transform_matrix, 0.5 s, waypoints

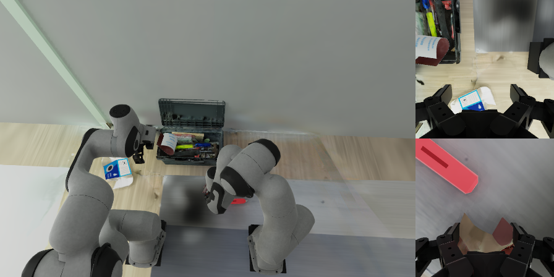R 235 -37 17, -7 -3 -100, -66 75 2, 69. L 320 303 396, -3 0 -100, -100 0 3, 85. Camera -99 -18 1357, 47 3 -88, 5 -100 -1
right matrix: -0.749 -0.660 -0.067 0.235 -0.659 0.751 -0.032 -0.037 0.072 0.020 -0.997 0.017; gripper: 0.069
left matrix: 0.004 -1.000 -0.027 0.320 -1.000 -0.004 -0.002 0.303 0.001 0.027 -1.000 0.396; gripper: 0.085

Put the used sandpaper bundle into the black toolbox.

right matrix: -0.748 -0.661 -0.067 0.236 -0.660 0.751 -0.032 -0.038 0.071 0.020 -0.997 0.032; gripper: 0.029
